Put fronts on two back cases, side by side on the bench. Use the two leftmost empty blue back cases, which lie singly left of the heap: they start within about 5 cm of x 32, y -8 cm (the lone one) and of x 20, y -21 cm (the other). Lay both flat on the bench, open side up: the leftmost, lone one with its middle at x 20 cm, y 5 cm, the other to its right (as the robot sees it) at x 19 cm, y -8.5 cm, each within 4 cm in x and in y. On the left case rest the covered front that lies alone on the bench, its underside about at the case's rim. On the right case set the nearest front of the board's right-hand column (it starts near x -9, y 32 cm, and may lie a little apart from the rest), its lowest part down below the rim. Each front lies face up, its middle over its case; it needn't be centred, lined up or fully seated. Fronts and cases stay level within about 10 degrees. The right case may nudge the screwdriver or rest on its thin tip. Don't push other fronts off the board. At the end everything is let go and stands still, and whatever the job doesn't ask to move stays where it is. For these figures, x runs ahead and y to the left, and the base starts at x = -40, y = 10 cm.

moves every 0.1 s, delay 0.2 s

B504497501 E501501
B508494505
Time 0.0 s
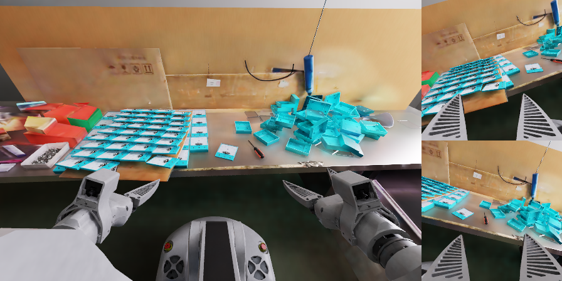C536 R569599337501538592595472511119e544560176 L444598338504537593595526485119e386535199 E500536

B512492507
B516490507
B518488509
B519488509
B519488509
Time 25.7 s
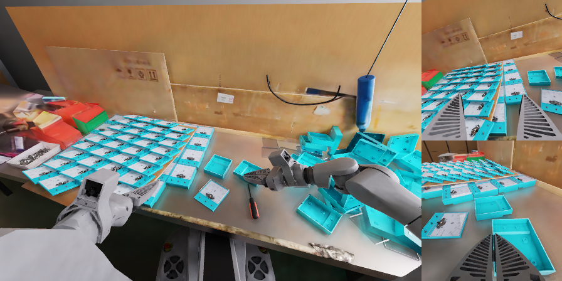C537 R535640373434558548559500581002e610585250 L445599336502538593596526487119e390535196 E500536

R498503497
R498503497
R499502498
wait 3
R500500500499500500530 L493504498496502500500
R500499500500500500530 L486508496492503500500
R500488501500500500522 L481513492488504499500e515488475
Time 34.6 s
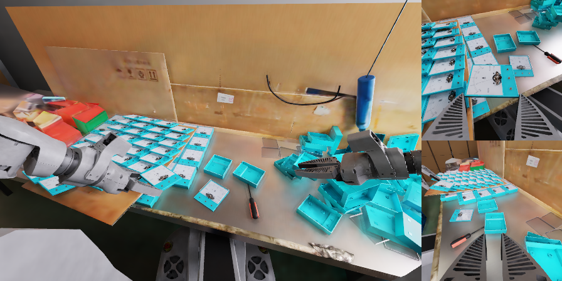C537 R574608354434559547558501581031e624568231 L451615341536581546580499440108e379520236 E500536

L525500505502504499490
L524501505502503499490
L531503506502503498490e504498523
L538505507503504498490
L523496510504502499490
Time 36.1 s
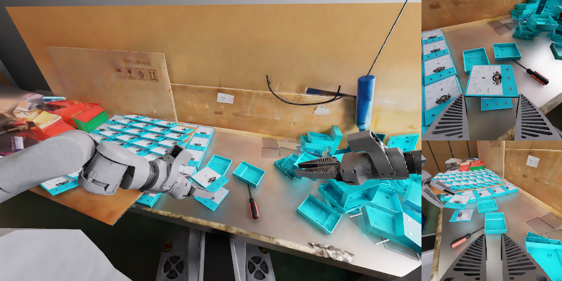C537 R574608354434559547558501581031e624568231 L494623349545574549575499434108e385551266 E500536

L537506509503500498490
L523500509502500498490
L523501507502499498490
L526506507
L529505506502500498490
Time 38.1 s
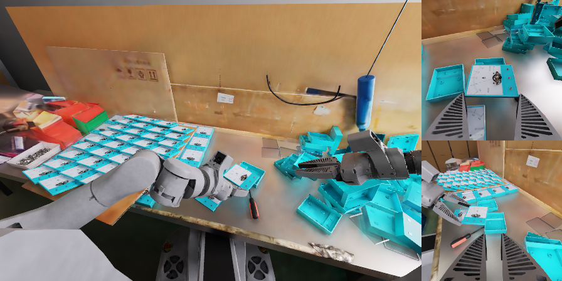C537 R574608354434559547558501581031e624568231 L522630355547569555576500435108e405575279 E500536

hold
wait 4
L507501508500498499490
L514503515500497500490
L520504523500496500490
L522503526500496500490
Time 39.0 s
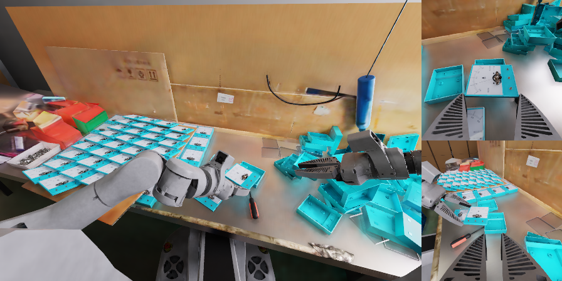C537 R574608354434559547558501581031e624568231 L525631358546569556578499437108e409576281 E500536

L518502521500497500490
L515503517500497500490
L513506515
L512505514500498500490
L509504511499498500490e516505504
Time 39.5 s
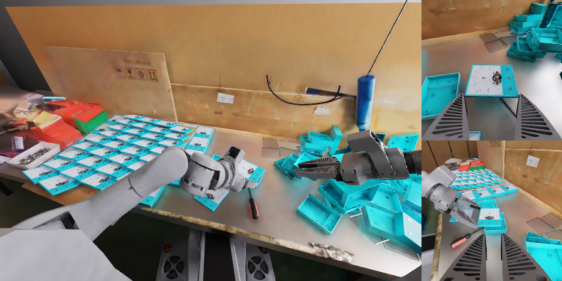C537 R574608354434559547558501581031e624568231 L533634368543569558581499441108e420580288 E500536

L506502508e513506501
L503506503
L501508499
L500508499
L499507500
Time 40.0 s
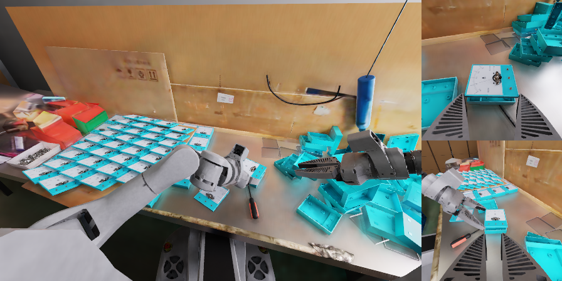C537 R574608354434559547558501581031e624568231 L536636371542569559582499443108e425581289 E500536

L499507500
L499507500
L499507500
L499506500e503505495
L498504500e503505495
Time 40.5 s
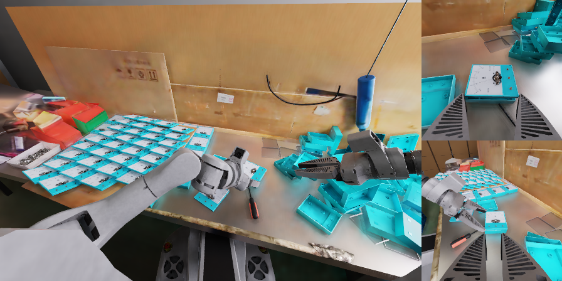C537 R574608354434559547558501581031e624568231 L536639371542569559582499443108e425582289 E500536

L500503497
L499502499
hold
hold
hold
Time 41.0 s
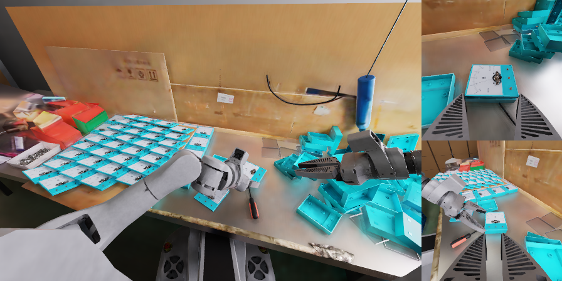C537 R574608354434559547558501581031e624568231 L536640371542569559582499443108e425583287 E500536

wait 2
L500500500500499500514
L500500500500499500513
L500489499500500500510
L500478500
L498472497499505502500
L494472494497510504500
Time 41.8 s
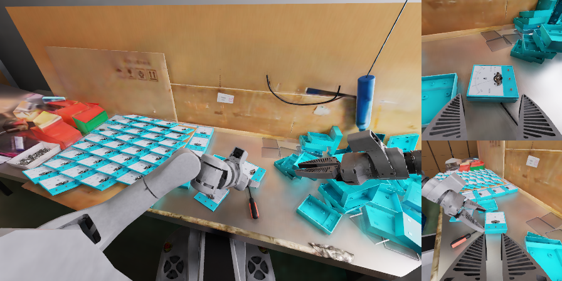C537 R574608354434559547558501581031e624568231 L535636371541570559583499444118e425581289 E500536

L487480494497513506500
L484489495496515507500e477461528
L481495494495515507500e474453530
L474495501496514508500
L469496495494509509500
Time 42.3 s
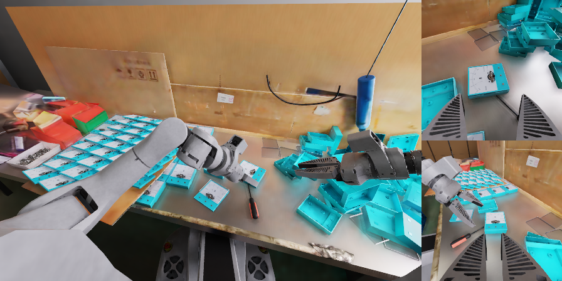C537 R574608354434559547558501581031e624568231 L530630366546578542567500426118e420570298 E500536

L464497492493504510500
L473497494495501507500
L471496498496494507500e490471510
L472498493495489507500e490472508
L478495502498490504500
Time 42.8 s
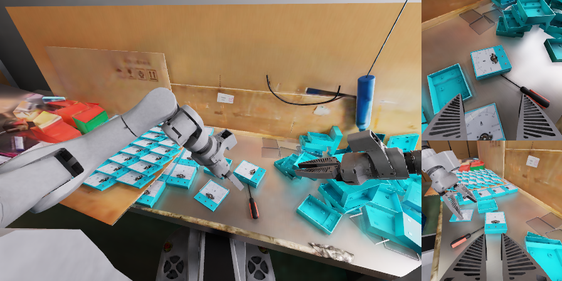C537 R574608354434559547558501581031e624568231 L517630359538588528562498421118e413554306 E500536

L482495502499491503500
L485498494497491503500e490462508
L485495499498491503500e491454510
L488489508501492502500
L491490506501494501500
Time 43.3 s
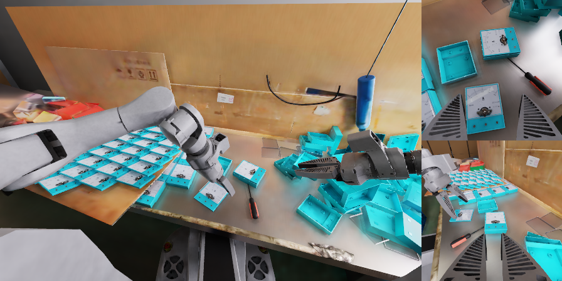C537 R574608354434559547558501581031e624568231 L507631355527593527574498433118e410541309 E500536

L493495500500495501500
L494497499499496502500e500477504
L495495501500497501500e501479504
L497494503501497500500
L497496500500497501500
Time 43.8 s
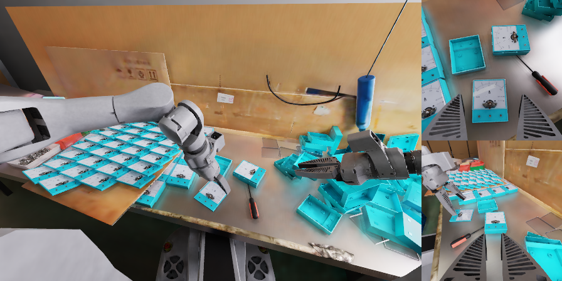C537 R574608354434559547558501581031e624568231 L503630356522594528579500439118e408529311 E500536

L496499497499497501500e502484503
L498496500
L500495502
hold
L501500497
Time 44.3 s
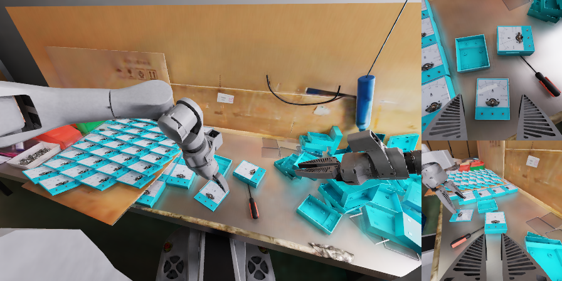C537 R574608354434559547558501581031e624568231 L501629356520594529581501442118e408524312 E500536

L501500497
L501500498e502496502
Le502496502
L502498501
hold
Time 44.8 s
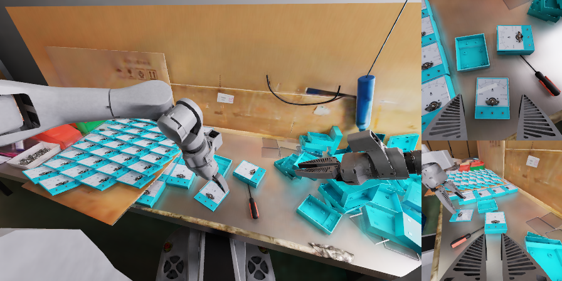C537 R574608354434559547558501581031e624568231 L501629356520594529581500442118e408523312 E500536

hold
hold
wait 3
L502509502499500500489
L505518505499500500489
L504524506500500501495
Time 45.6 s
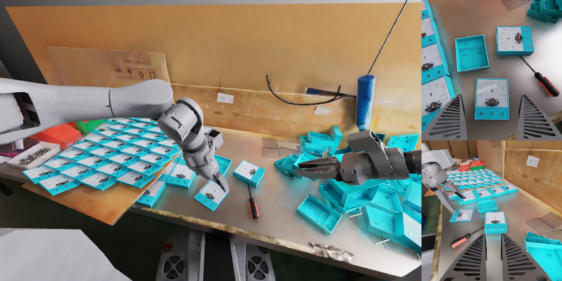C537 R574608354434559547558501581031e624568231 L502630356521594528581500442113e409523312 E500536

L502523503e511498507
L501519502e509492506
L502507509
L501504507
L500506503
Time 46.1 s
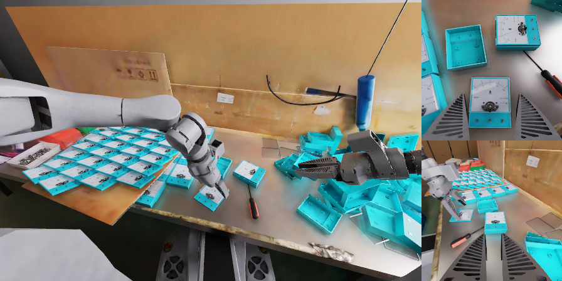C537 R574608354434559547558501581031e624568231 L504639357520594527581500441107e413524315 E500536

L499508502e505494503
L499508501e505491503
L500501507
L500502506
L499505503
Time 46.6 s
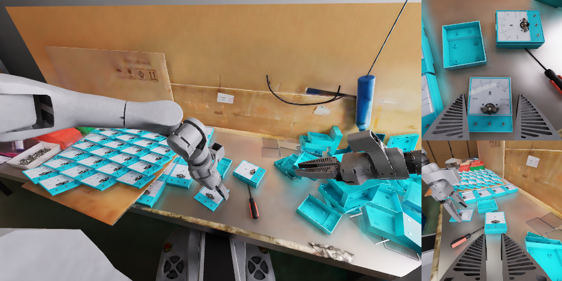C537 R574608354434559547558501581031e624568231 L504643357520594527581500441107e415522316 E500536

L499506501
L499504501e505492503
L499502502e505491503
L501496506
L500498503
